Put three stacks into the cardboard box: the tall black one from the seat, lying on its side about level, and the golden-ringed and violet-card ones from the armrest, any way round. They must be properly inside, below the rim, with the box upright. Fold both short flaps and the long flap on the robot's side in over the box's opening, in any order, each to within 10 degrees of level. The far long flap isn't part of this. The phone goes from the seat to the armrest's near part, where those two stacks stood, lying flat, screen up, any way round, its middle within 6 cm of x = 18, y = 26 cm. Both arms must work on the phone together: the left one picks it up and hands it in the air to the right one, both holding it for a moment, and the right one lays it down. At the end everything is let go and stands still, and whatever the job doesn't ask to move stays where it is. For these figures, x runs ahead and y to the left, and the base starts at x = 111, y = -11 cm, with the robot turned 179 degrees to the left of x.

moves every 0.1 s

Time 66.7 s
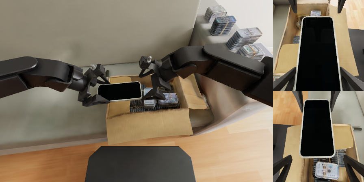C560 R506599311430571494491500600099e611559286 L476603308569572507509500400079e381541269

R497494496
R497494496
R497494496
R498494496
R498495496
R499497497
R499497497
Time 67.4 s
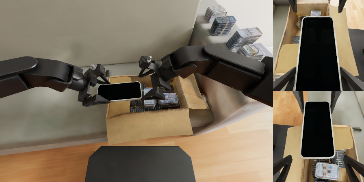C560 R506599310430571494491500600099e611559286 L476603308569572507509500400079e381541269

R499497497
R499498498
R500498499
hold
R492504499
R485509499
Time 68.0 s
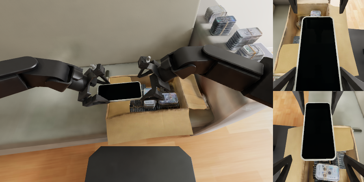C560 R504599309429570494490499600099e610560286 L476603308569572507509500400079e381541269

R486510499
R491511501
R496513506
R495513504
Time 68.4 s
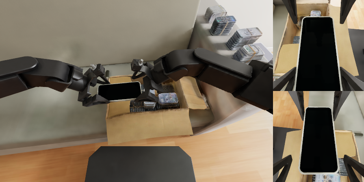C560 R499600309428569493490499599099e606563287 L476603308569572507509500400079e381541269

R495512502
R497511503
R498511502
R498512502
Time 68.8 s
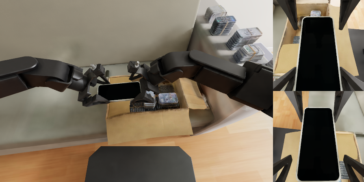C560 R496602309428569494490499599099e604565288 L476603308569572507509500400079e381541269

R498512502
R499511502
R501508503
R502507503
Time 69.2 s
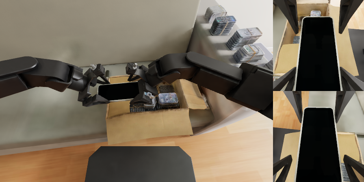C560 R495604309428569493490499599099e602566288 L476603308569572507509500400079e381541269

R503507503
R503506503
R503506503500500498460
R503506502500500498460
R502506504500501499460
